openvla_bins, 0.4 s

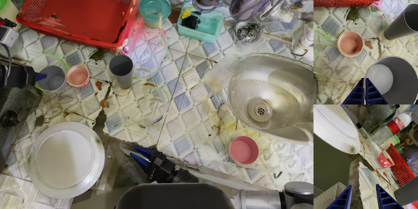R -80 161 815, -88 -45 17, 27 -76 -59, 35. L -317 -82 669, 36 -14 92, 91 27 -31, 4. Camera 859, 3 -30 -95

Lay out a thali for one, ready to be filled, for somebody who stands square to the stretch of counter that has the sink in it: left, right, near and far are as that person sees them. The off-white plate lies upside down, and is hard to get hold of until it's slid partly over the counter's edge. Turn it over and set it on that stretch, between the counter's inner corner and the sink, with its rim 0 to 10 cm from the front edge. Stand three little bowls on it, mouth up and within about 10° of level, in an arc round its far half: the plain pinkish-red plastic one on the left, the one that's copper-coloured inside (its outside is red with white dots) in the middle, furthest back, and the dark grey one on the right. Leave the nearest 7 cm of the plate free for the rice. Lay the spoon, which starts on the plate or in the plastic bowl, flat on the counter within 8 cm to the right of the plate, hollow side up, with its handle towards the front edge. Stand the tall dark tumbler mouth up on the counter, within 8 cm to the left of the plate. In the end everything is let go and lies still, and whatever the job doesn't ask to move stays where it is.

87 169 131 228 133 94 89 128 128 128 128 128 128 0
